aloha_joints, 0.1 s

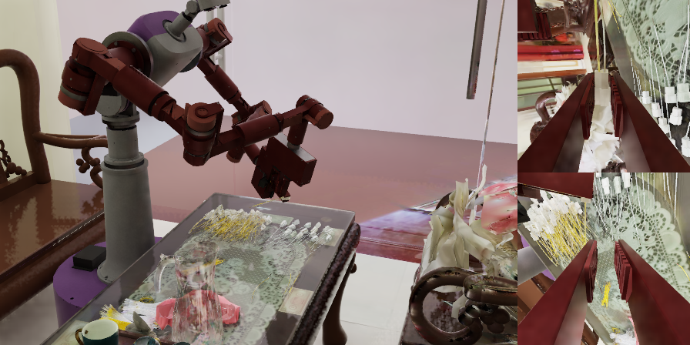R joints 19 80 25 -71 77 101 -5, 445 -69 193, -27 14 -95, 83 -47 -30, 14. L joints 12 65 -1 -106 30 46 13, 436 1 146, 70 -59 -41, -33 24 -91, 12. Camera 959 -1676 866, -32 88 -34, 94 34 0
[0.211, 1.138, -0.024, -1.845, 0.524, 0.795, 0.230, 0.13, 0.339, 1.394, 0.435, -1.242, 1.336, 1.764, -0.079, 0.15]

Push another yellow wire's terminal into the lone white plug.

[-0.024, 1.043, 0.022, -1.960, -0.026, 0.816, 0.438, 0.00, 0.314, 1.270, 0.394, -1.354, 1.301, 1.722, -0.136, 0.13]
